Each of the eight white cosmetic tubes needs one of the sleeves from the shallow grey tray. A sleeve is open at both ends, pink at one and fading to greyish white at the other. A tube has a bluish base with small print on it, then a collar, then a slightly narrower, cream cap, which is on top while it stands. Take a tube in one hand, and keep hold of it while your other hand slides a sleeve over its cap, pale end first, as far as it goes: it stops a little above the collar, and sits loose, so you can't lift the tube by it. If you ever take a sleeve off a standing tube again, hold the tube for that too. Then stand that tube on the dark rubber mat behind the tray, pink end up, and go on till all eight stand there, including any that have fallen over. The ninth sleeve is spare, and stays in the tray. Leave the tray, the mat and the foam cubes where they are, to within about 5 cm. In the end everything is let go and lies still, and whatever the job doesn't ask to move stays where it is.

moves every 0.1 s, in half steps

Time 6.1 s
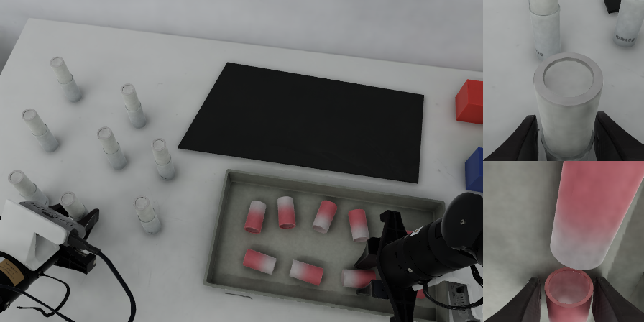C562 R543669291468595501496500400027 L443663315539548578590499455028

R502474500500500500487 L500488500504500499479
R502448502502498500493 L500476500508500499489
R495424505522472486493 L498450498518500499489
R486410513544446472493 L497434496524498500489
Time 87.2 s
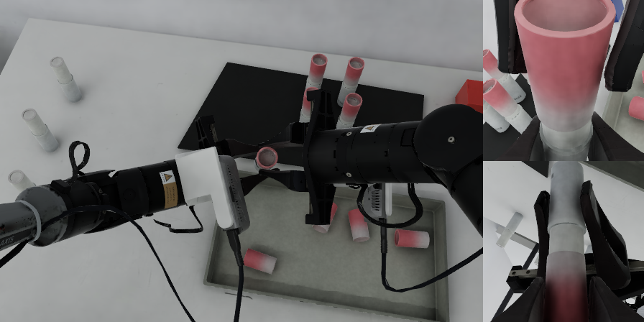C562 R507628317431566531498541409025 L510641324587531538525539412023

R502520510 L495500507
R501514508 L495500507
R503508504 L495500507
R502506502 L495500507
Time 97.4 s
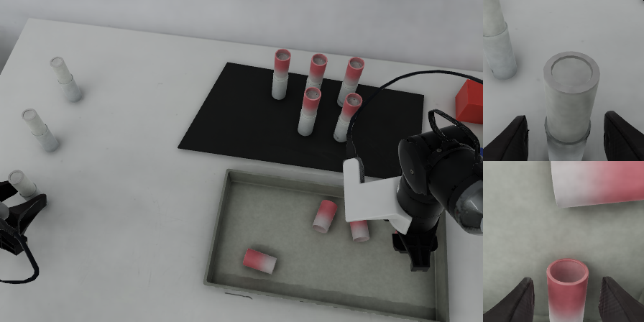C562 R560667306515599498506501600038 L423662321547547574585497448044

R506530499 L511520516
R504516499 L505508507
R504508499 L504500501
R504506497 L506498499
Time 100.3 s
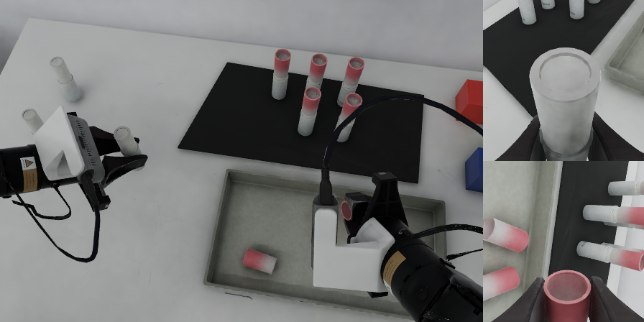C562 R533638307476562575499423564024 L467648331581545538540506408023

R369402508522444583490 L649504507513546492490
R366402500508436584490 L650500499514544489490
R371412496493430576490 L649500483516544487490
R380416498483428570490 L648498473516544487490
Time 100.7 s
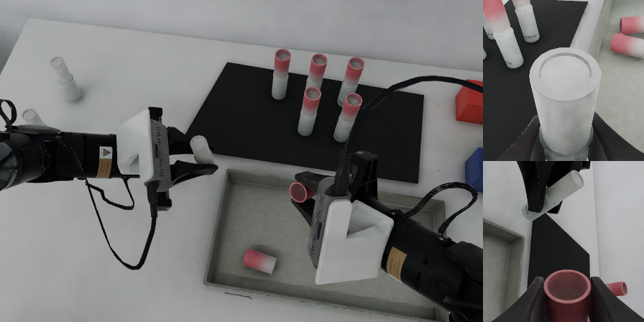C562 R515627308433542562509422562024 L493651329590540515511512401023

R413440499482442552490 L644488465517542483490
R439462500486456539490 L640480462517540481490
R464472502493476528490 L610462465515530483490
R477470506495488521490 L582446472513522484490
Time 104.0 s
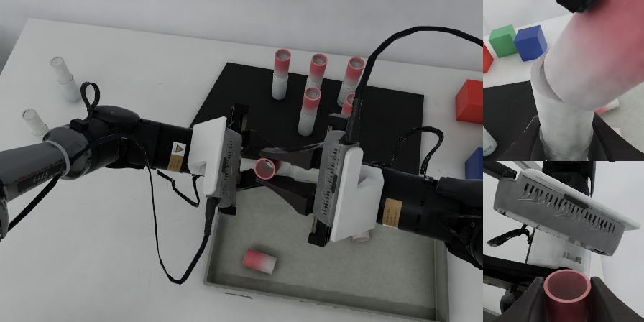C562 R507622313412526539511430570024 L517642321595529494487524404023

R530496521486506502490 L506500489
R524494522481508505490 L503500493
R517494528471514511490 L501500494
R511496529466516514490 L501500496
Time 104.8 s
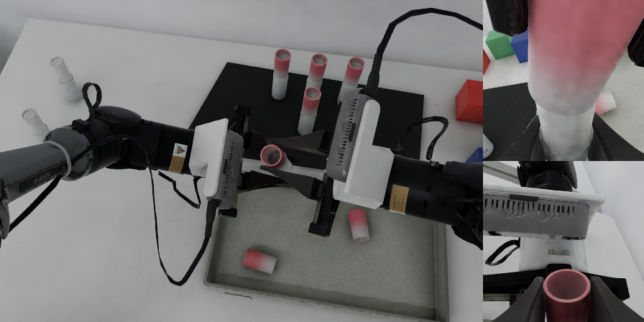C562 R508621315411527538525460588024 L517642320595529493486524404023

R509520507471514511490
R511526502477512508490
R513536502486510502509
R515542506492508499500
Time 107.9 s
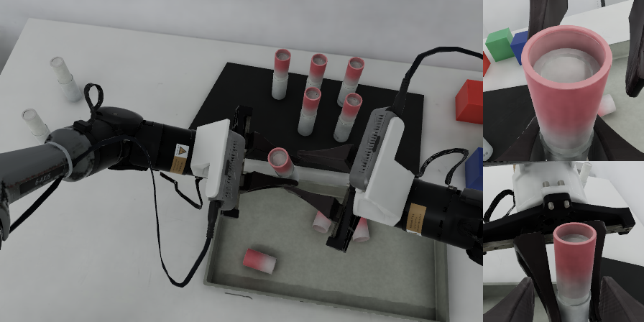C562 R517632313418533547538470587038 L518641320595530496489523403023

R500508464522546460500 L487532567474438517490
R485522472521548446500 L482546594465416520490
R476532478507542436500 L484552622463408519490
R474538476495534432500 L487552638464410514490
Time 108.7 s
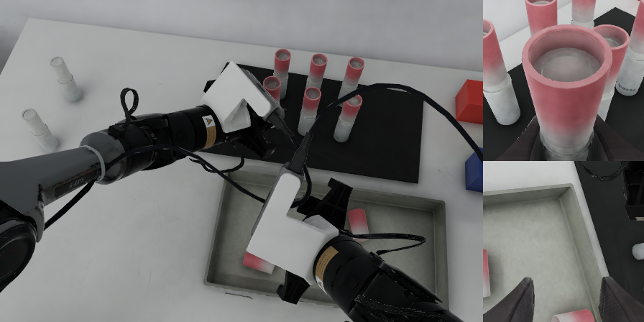C562 R514644304473574561541451577038 L514654355572545553561498420023

R456538471427498462500 L507558539497486505490
R458542469417490476500 L507550515501496506490
R462546468413484488500 L508536501505502507490
R474548478437484497500 L510514496507506507490
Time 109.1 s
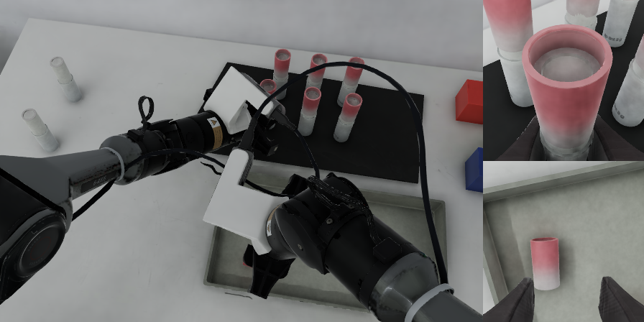C562 R508652298483597519536488593038 L513663359567547557567495426023

R484550487460486501500 L513500494507508505490
R491530493484490499500 L513500492505508505490
R496508499496492499500 L513500492505508505490
R496492501500494498500 L510500490505508505490
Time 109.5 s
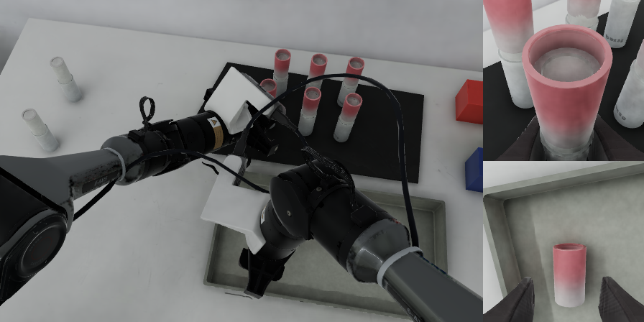C562 R506659297482598506534501594038 L513663359567547558567496426023

R498488502502494498500 L510500490505508505490
R498488502502494498500 L511500492505508505490
R500490500502494498500 L511500492505508503490
R500492500 L507500493502506502490
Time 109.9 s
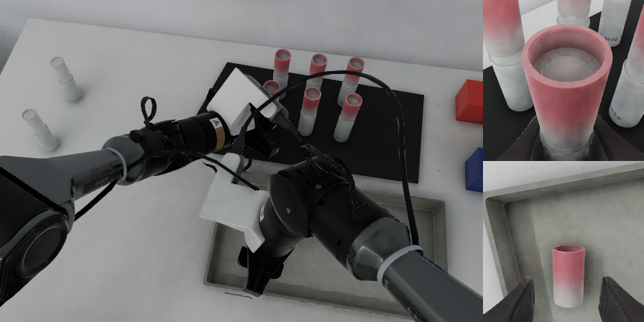C562 R506658297481598506533500594038 L514663358568547556565499424023

R500496500 L503500495
hold
hold
hold
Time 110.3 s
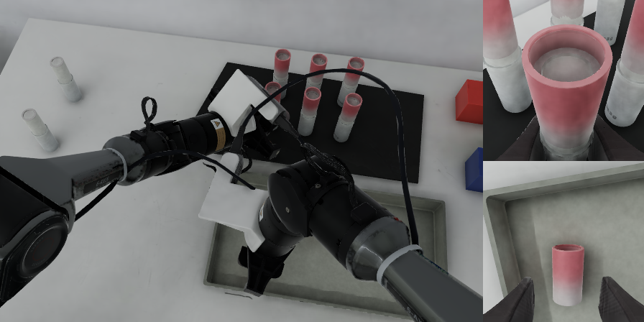C562 R506657297482598506532500595038 L514663358568547556564499423023

hold
hold
hold
L498500500500498500522
L498500500500498500522
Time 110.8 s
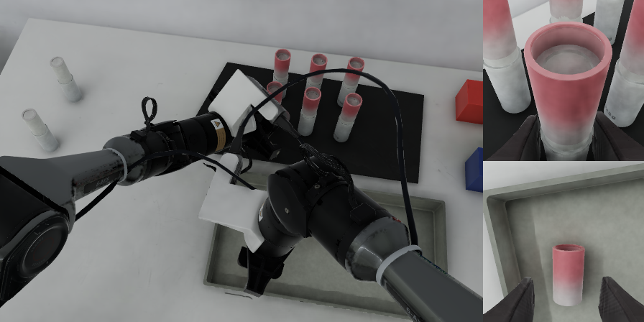C562 R506657297482598506531500595038 L514663358569547556563499423036

L495482497498500500514
L489464494
L473428484
L458398481498498500500
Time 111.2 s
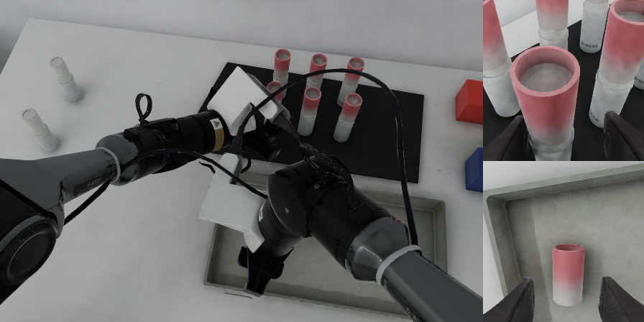C562 R506657297482598506531500595038 L514657355570547553561498421044

L422406473496500501500
L391430470494500501500
L362478465491498497500
L350510463489498494500
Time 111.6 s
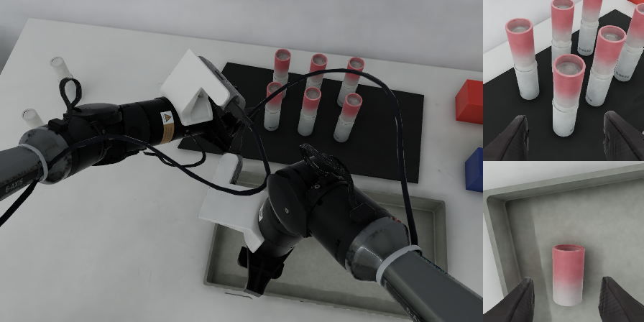C562 R506657297482598506531500595038 L498645348573547550559494420044

L344530464490492491500
L344536466492488489500
L343530470496480490500
L341522474498472488500
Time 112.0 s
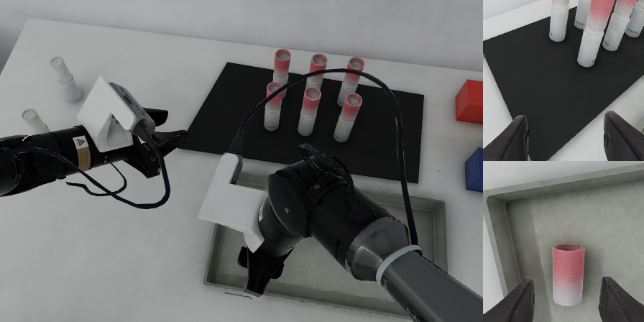C562 R506657297482598506531500595038 L473648341573545552563487423044

L338512479503464491500
L337506481505460495500
L337500485506454501500
L337496485507452505500
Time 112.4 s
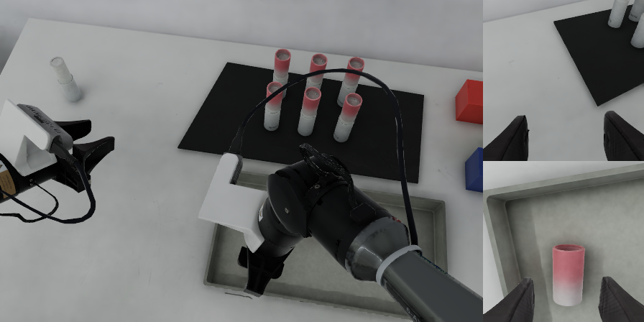C562 R506657297482598506531500595038 L446647337560541568578489438044

L340500489508450509500
L341506493510450509500
L372524501507460507500
L400538511505468503500
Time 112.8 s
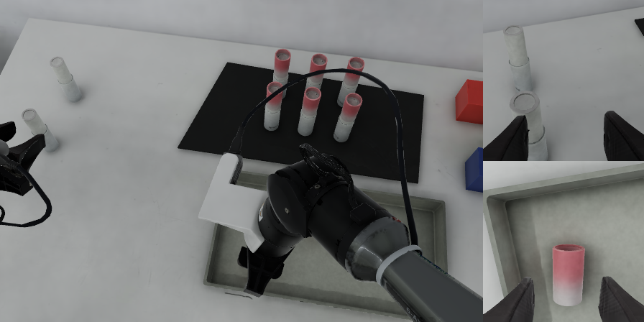C562 R506657297482598506531500595038 L423645336540538584591499458044

L446554519500480502500
L475568522496488499500
L491558516495492497500
L495540509495494497500
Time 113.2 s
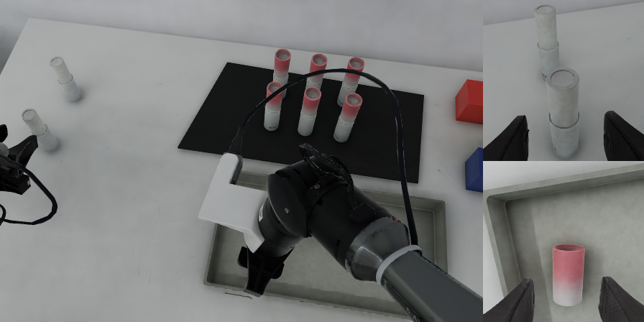C562 R506657297482598506531500595038 L419651339534538586593501463044

L497526505497496496500
L498522500495498495500
L498524500495498495500
L498524498495498495500
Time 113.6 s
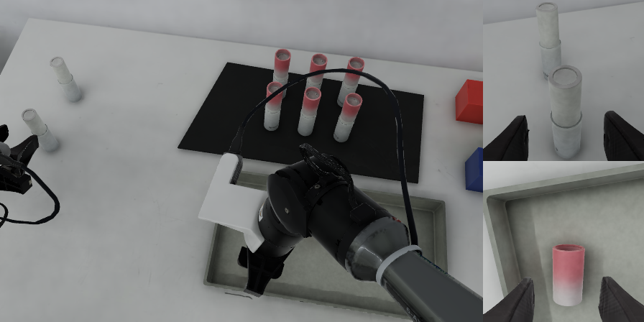C562 R506657297482598506531500595038 L419652339533538586593501464044

L498518498
L500510498
L500506498
hold
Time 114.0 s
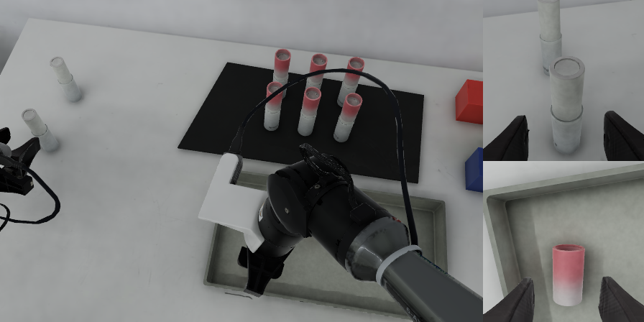C562 R506657297482598506531500595038 L419654339533539586593499464044

hold
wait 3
R498518500 L505512515
R496536503 L511526529
R493554505500502500500 L516536544
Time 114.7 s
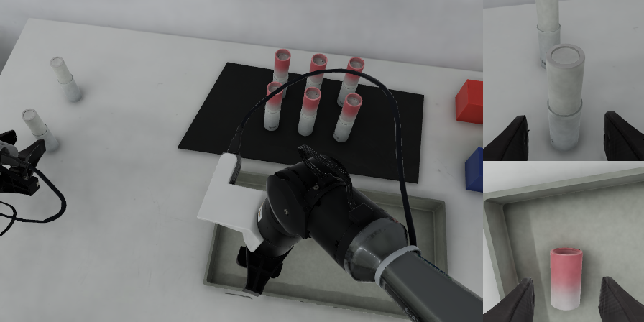C562 R506659298482598507531499595038 L420658341533540585594498465044

R492572503 L519536554
R494568501 L517528550
R496558499 L515518542
R498538498 L511504527
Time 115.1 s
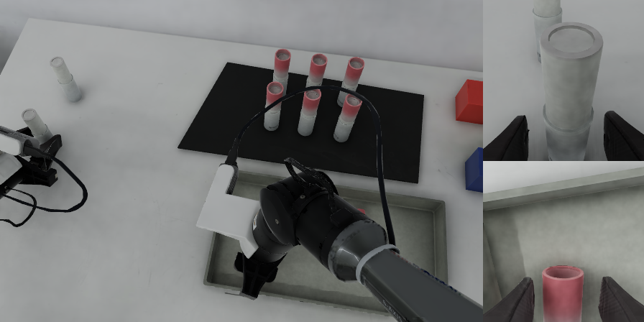C562 R505667299483598507531498595038 L422665347532541585594497465044

R497524496 L507494517504502501500
R499516496 L504488510506504501500
R499514494 L504486510506504501500
R499514494 L503486508504504501500
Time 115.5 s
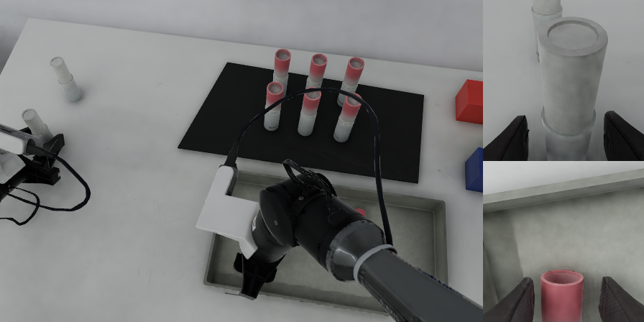C562 R505668299482598508531498595038 L422665348533540585594497465044

R499514494 L503484508
R499512496 L503488506
R500508498 L503490504
R500504498 L500492502
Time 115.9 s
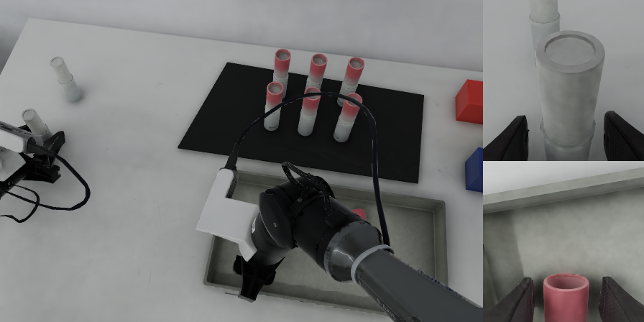C562 R505670298482598507532499595038 L423664349534540585593499464044

L500494500
hold
hold
hold
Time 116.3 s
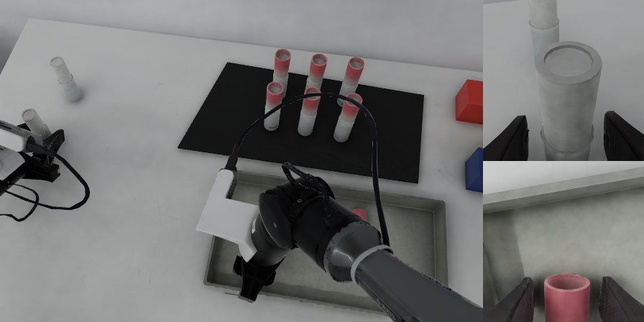C562 R505670298482598507532499595038 L423664349534539586593499464044

hold
hold
R500500500500502500478 L500500500500498500467
R500498500500502500478 L500500500500498500467
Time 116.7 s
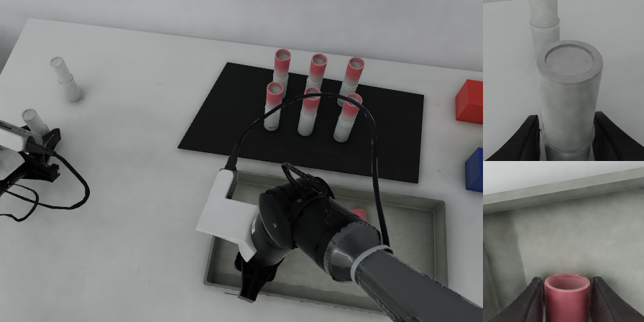C562 R504670298482598507532499595025 L423664349534539586593499464027

R502474500500502500490 L500474500500500498482
R502450500500502500493 L502450498500500498489
R502410514519518507493 L521424490500506498489
R503376532541534513493 L538414483498510498489
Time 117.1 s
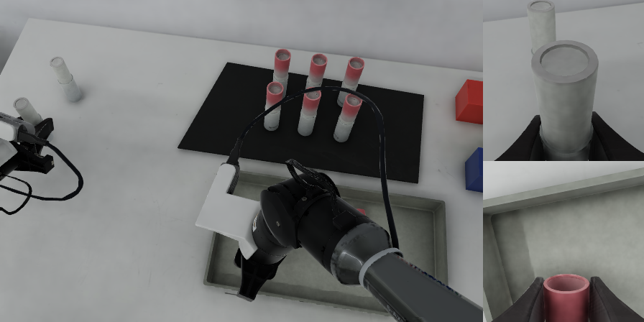C562 R504662298481598511537497593024 L424654348535539585593499463023

R504370550560552528490 L583430466495522497490
R504382560570558541490 L623454451495532495490
R503392566567558560490 L648482440493540495490
R498392571565552572490 L655502435493544495490
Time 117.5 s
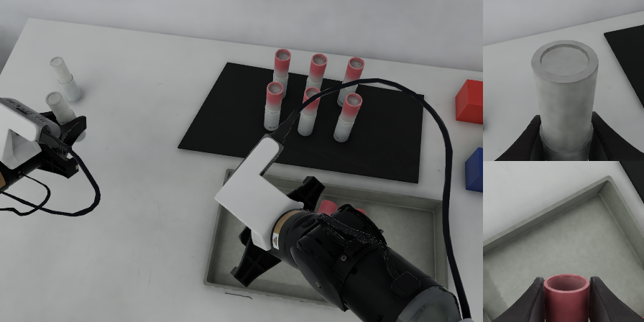C562 R506646305472583549567481572024 L444645341552538577584497445023

R495386576559542585490 L655512435493546493490
R493378576555532596490 L655516435493546493490
R492370574544518604490 L658516437494548489490
R487364569537508611490 L658518437494550487490
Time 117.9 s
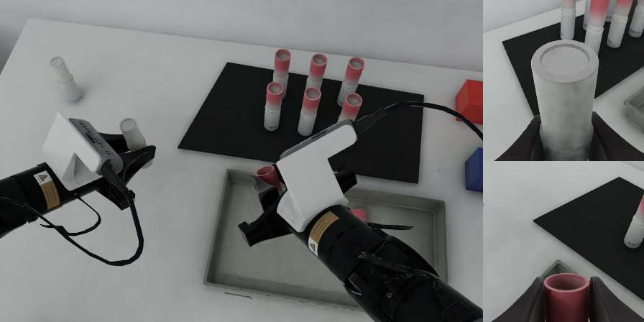C562 R508633317454550574586504551024 L470646330572538558565493424023

R483368556527490609490 L658522439493552483490
R482376548522480604490 L659522443493552481490
R485416531514476581490 L657516443492552479490
R487444516510476561490 L653510444494552479490
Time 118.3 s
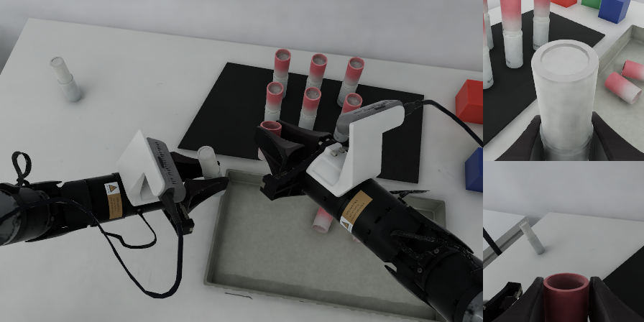C562 R508622324436519574574542553024 L496648321589532532538486408023

R487452508512484536490 L622490455495542481490
R489452504514488524490 L594472466495534485490
R488452502515492516490 L548454484496518490490
R490454504515494514490 L516444497497508494490
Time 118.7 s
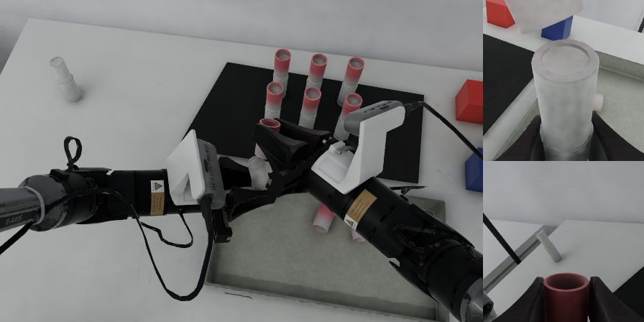C562 R507622325432514572568548555024 L510645316595526515520483403023

R490456504514494512490 L502460502
R490456504514494512490 L499474506
R492462503512496510490 L500488510
R496474501507496507490 L498492511
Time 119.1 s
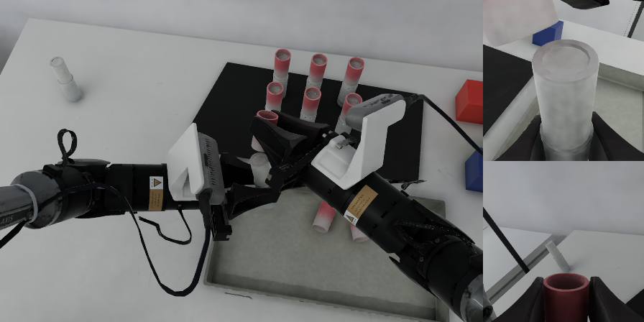C562 R506618325430508571565547559024 L511641314596526512517482403023

R498484500505498505490 L498492513499494496490
R500492500 L498492513499494496490
L500492510
L499494508
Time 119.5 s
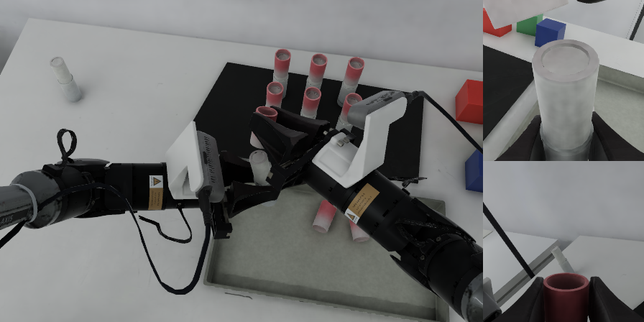C562 R506616325429506571564548560024 L511641315596525513518482403023

L499496506
hold
hold
hold
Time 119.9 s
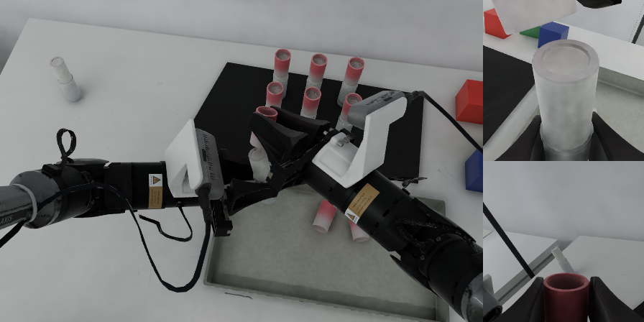C562 R506616325429506571564548560024 L511640316596524514519481404023

hold
R506508499498502500490
R510516498496502501490
R507520495
R500522490
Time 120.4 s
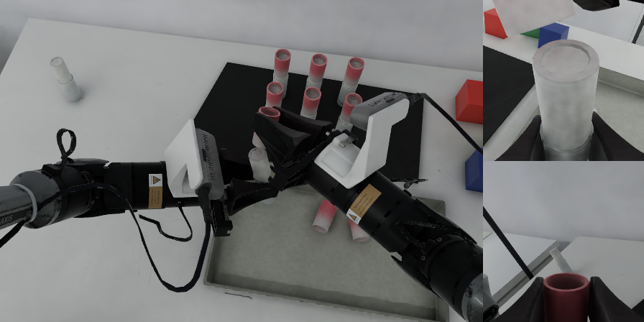C562 R507617325430506571564548560024 L511640316596524514519481404023

R493520493
R486516498
R483514497
R485512494
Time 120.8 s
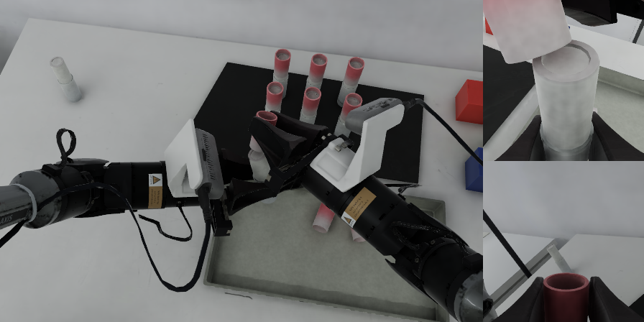C562 R506619325431506572565549558024 L510640316596524515519481404023

R495504485
R506500475
R501502469
R493504469
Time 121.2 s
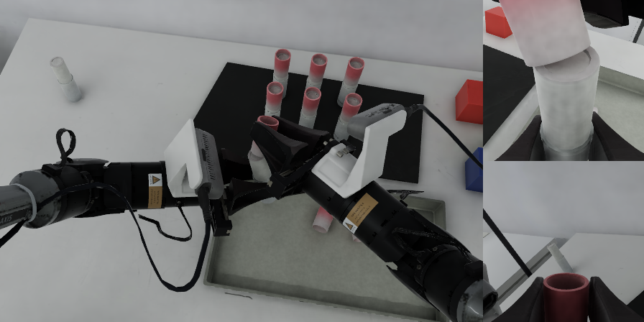C562 R506619324431506572565549558024 L511640316596524514519481404023

R476504478501496496490
R465506484503496495490
R466506479510496488490
R467504473515494481490
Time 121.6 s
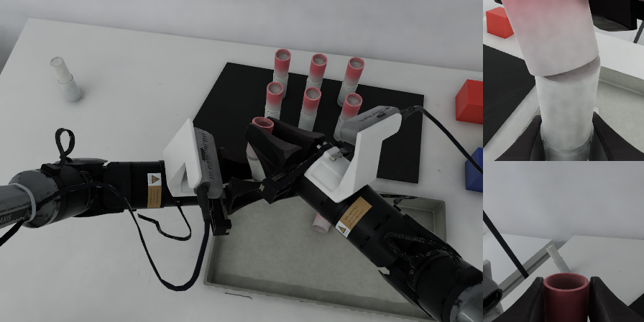C562 R505619323432506574568545559024 L510640316596524515520481404023

R470504469522492474490
R474504464527490469490
R478508465528490465490 L504500497
R481510471530490464490
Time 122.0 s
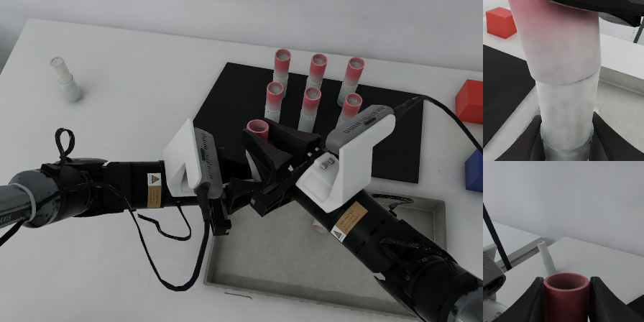C562 R504619322432505574572524565024 L510640316596524515519482404023

R486512476529492467490
R491516481527492467490
R496520487522494474490
R498524490515494481490
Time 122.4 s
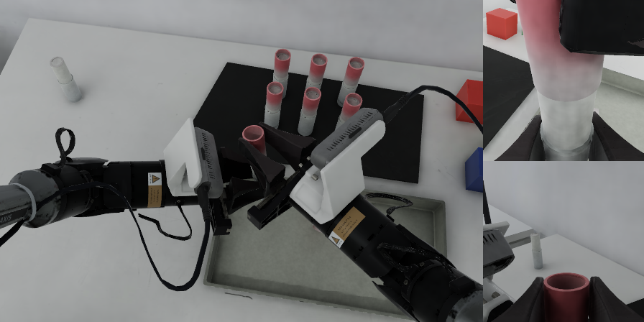C562 R503620320431505573573502569024 L510640316596524515520482404023

R502530489508494488509
R505536491503496493500
R505538491
R505538491
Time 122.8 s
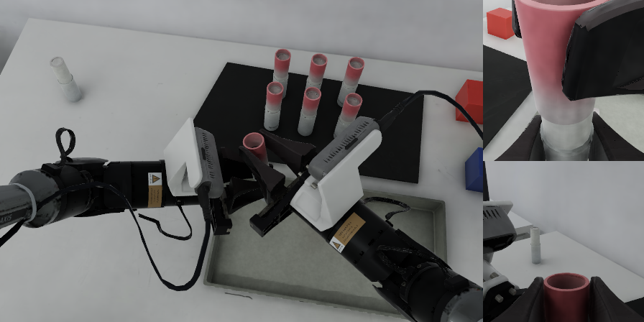C562 R503622320430504572572498570025 L510640316596524515520482404023

R505528491
R503520491
R503514493
R501510494
